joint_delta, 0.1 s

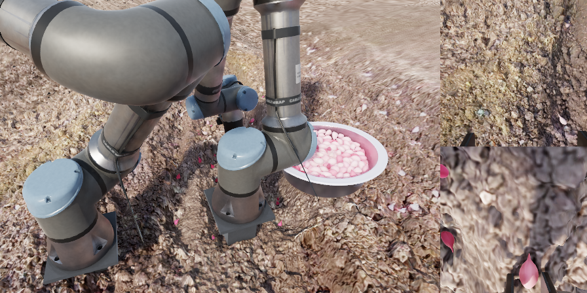R joints -83 -107 -146 -33 87 6, 283 -327 35, -26 -9 -96, 2 -100 9, 27. L joints -45 -53 -111 -86 70 41, 372 265 532, 47 -1 -88, 0 -100 1, 88. Camera -505 9 753, 75 -25 -61, -31 -95 0

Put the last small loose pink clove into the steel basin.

R498495500505500498499
